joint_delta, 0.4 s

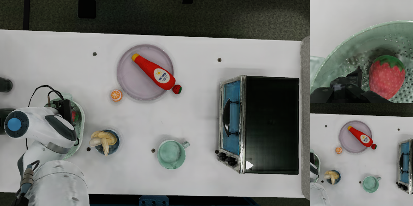R joints 18 39 19 -114 -24 152 136, 471 381 30, 0 0 -100, -99 -16 0, 69. Camera 504 28 935, 4 -2 -100, 2 -100 3

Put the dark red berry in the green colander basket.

R446394567476553415465501
